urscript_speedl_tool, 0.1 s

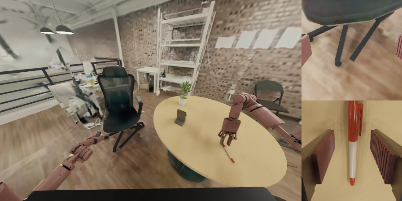R 535 577 361, -3 96 -27, 99 -1 -13, 37. L -449 717 529, -2 65 76, 100 2 1, 81. Base. Camera 611, 0 52 86, 100 0 0

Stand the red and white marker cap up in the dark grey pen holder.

speedl(in_tool([0.003, 0.002, 0.020, -0.01, -0.08, 0.00]), a=5) # right
rq_move(142) # right
speedl(in_tool([0.000, 0.000, 0.000, 0.00, 0.00, 0.00]), a=5) # left
rq_move(1) # left
set_base([0.000, 0.000, 0.00])
